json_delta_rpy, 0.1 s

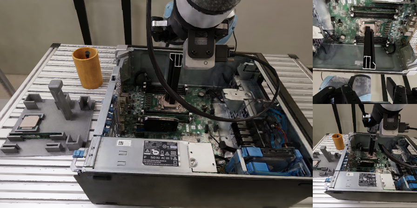R 369 -46 267, -71 3 -71, -4 -100 0, 58. Camera 762 -125 470, -69 6 -72, 3 100 5

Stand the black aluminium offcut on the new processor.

{"arm": {"position": {"x": -0.7, "y": 0.1, "z": -1.2}}}
